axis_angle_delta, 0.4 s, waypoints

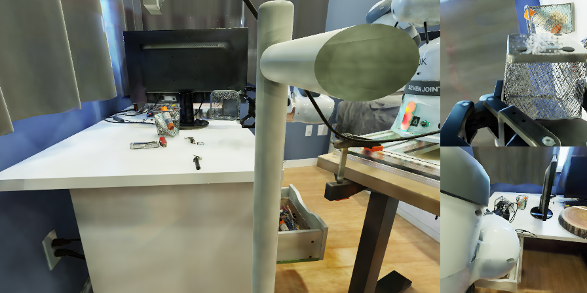R 432 359 130, 60 80 2, -15 14 -98, 82. Camera -286 789 250, 84 -45 -31, -48 -88 0

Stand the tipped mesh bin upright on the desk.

position: -0.6 -1.8 -0.5; rotation: 0.70 0.71 0.00 46.6; gripper: 4.1
